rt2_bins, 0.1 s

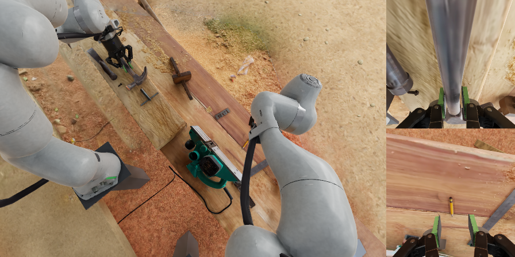R 621 -28 81, -25 -5 -97, 21 -98 0, 46. L 372 626 92, -1 -37 -93, 100 0 -1, 27. Camera 262 -10 878, 19 22 -96, 76 -64 0

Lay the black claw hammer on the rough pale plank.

0 128 128 128 128 128 128 122 128 128 128 128 128 128 255
